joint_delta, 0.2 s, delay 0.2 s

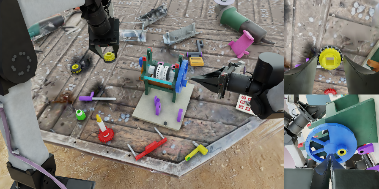R joints 11 118 39 68 -56 101, 350 -65 103, 38 92 -11, -37 4 -93, 0. L joints -10 113 99 -55 -6 -18, 426 228 121, 37 4 -93, 15 -99 2, 47. Camera -82 1 558, 61 15 -78, 15 -99 -8

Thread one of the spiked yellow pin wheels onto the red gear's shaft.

L413285344382400233455
